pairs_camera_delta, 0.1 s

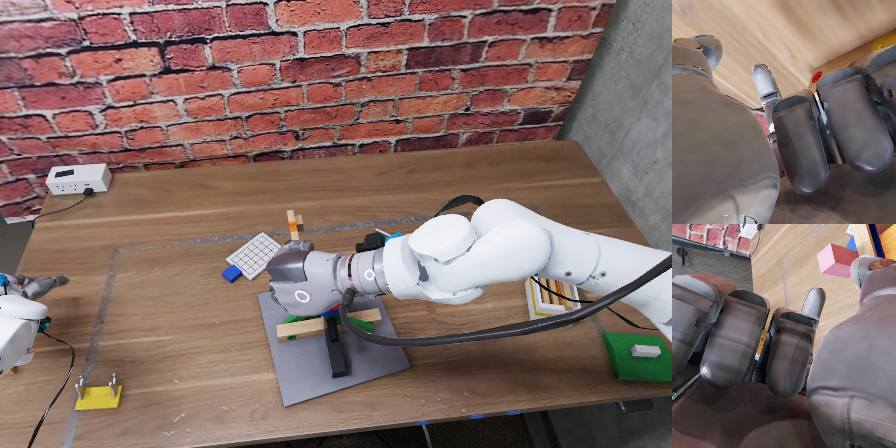R -61 72 728, -22 -31 93, 97 -13 18, 27, tips -57 -147 230, -54 -180 230, -26 -147 133, -5 -150 127, 11 -158 120. L -547 118 909, 29 19 94, -95 17 26, 27, tips -72 150 216, -72 186 217, -34 149 119, -14 153 120, 4 157 115. Camera 873, 0 -65 -76

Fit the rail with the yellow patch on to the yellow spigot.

R: rotation rx=+0.0 ry=+0.0 rz=+0.0 grip=+3 thumb thumb_x=+0 thumb_y=+0 thumb_z=+0 index index_x=+0 index_y=+1 index_z=+0 middle middle_x=+0 middle_y=+0 middle_z=+0 ring ring_x=+0 ring_y=+0 ring_z=+0 little little_x=+0 little_y=+0 little_z=+0 | L: position x=-24 y=+25 z=-7 rotation rx=-0.6 ry=-5.9 rz=-0.2 grip=+2 thumb thumb_x=+0 thumb_y=+0 thumb_z=+0 middle middle_x=+0 middle_y=+0 middle_z=+0 little little_x=+0 little_y=+0 little_z=+0
